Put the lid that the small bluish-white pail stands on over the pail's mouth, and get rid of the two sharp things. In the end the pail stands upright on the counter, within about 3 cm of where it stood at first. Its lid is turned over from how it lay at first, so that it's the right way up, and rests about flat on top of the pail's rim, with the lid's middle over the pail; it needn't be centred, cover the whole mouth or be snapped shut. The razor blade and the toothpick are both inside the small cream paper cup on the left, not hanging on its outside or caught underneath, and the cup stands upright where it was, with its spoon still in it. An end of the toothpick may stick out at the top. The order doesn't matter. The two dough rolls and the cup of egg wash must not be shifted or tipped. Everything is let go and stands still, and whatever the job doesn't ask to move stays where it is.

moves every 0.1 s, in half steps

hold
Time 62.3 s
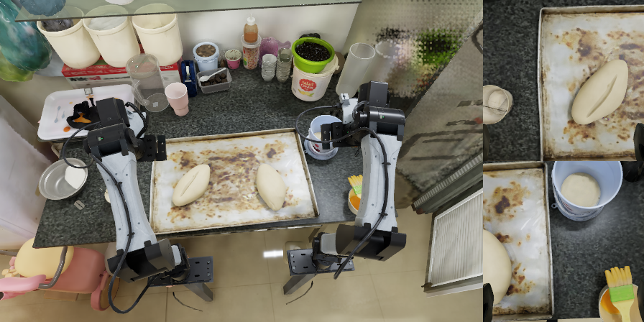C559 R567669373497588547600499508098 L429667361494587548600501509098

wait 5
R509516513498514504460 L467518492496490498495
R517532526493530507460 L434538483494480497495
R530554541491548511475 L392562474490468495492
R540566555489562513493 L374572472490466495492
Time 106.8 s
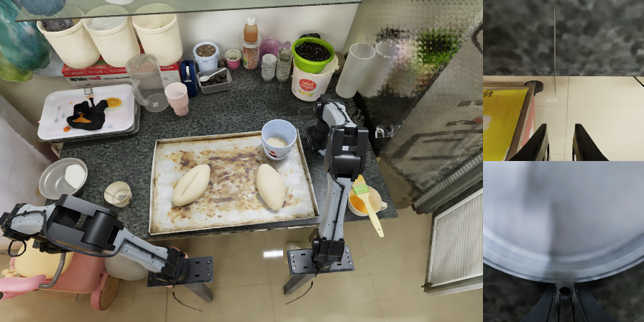C559 R571741411499600500537501407012 L361732309505600496599496513019

R499506492 L484468518507502509500
R501506492 L486472519507502509500
R501506492 L486472519507502509500
R499506492 L486474517507502509500
R499506492 L486474517507502509500
R501506492 L486474517507502509500
R501506492 L486474519507502509500
R501506492 L486474517507502509500
R501506492 L486474515507500507500
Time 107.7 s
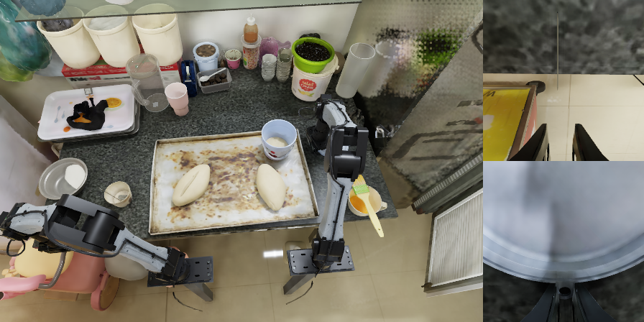C559 R571741411499600500537501407012 L360731309504600497599497513019

R499506492 L486478515507500507500
R499506492 L488480515507500507500
R501506492 L490482515506500505500
R501506492 L490482515506500505500
R501506492 L490482515506500505500
R499506492 L491484513506500505500
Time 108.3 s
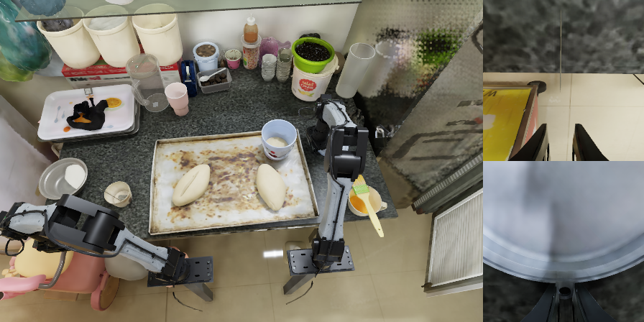C559 R571741411499600500537501407012 L360730309503600497599497513019

R501506492 L491484513506500505500
R501506492 L493486513506500505500
R501506492 L494488513506500505500
R501506492 L495488511506500505500
R501506492 L495488511506500505500
R501508492 L494488513506500505500
R499506492 L495490511506500503500
R501506492 L495490511506500503500
R501506492 L497490512506500503500
R499506492 L495490511506500503500
R501506492 L495490511506500503500
R501506492 L495490511506500503500
R499506492 L496502514506502503500
R501506492 L496514516506506503500
R501506492 L498528518506508503500
R501506492 L498540518506510503500
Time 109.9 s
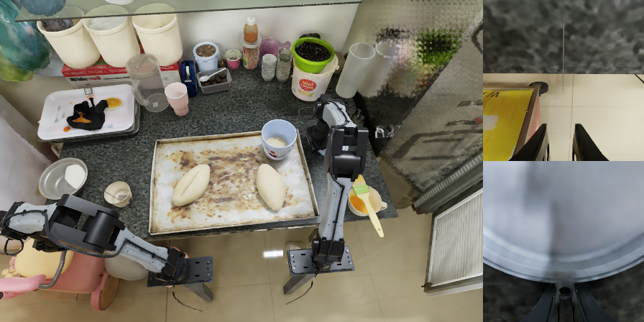C559 R571741411499600500537501407012 L360731309502600497599498511019

R499506492 L500552518506510503500
R501506492 L496552518506510503500
R499506492 L494546517506508505500
R501506492 L492544517506506505500
R501506492 L494546515504504502500
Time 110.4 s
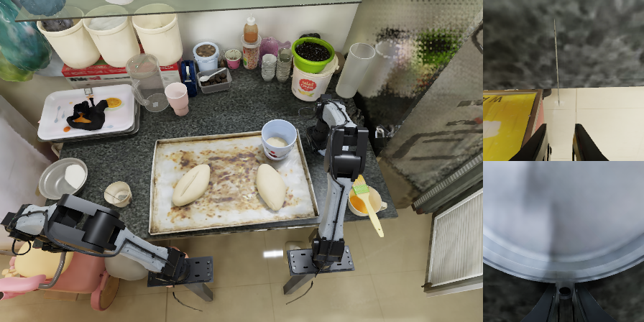C559 R571741411499600500537501407012 L360735310501600498600499508019

R499506492 L494546515
R501506492 L496544514
R501506492 L499548512
R501506492 L501552510
R499506492 L501552510
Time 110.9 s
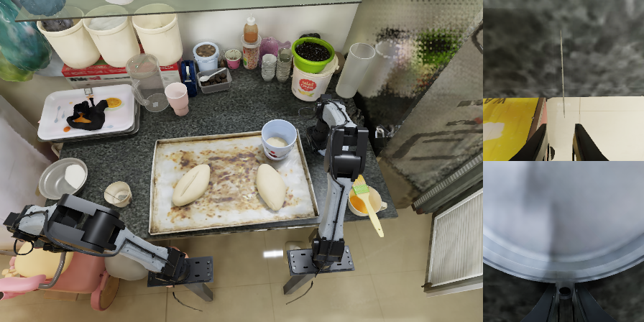C559 R571741411499600500537501407012 L359737310498600498600502507019

R499506492 L503548510
R501506492 L503542510
R501506492 L503538510
R499506492 L503538510
R501506492 L505538511503502494500
R501506492 L505538511503502494500
R501506492 L505538511503502494500
R501506492 L505538511503502494500
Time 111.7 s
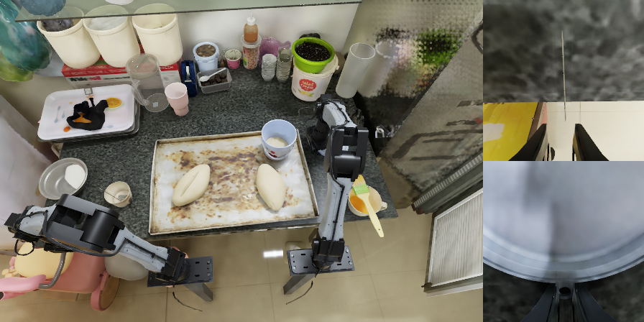C559 R571741411499600500537501407012 L359738310498600498600502507019

R501506492 L505538511
R501506492 L505532509
R499506492 L503518506
R499506492 L498506504
R501506492 L498502504
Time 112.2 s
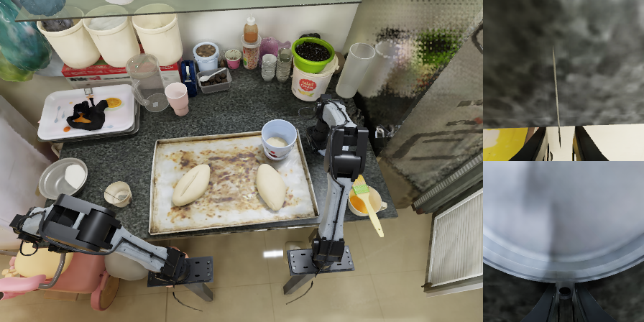C559 R571741411499600500537500407012 L360743311501600499600499507019

R501506492 L498500502
R501506492
R501506492
R499506492 L500500502500500500495
R501506492 L500502502500500500495
R501506492 L500500500500500500492
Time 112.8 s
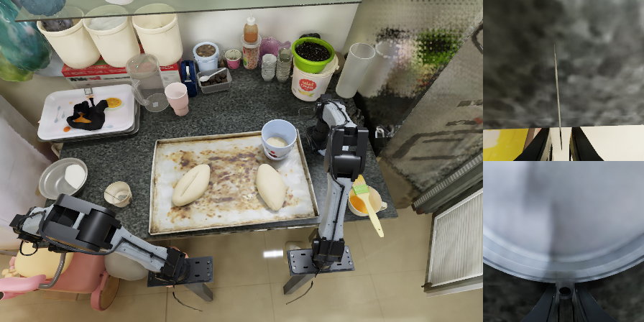C559 R571741411499600500537500407012 L360743312501600499600499507013

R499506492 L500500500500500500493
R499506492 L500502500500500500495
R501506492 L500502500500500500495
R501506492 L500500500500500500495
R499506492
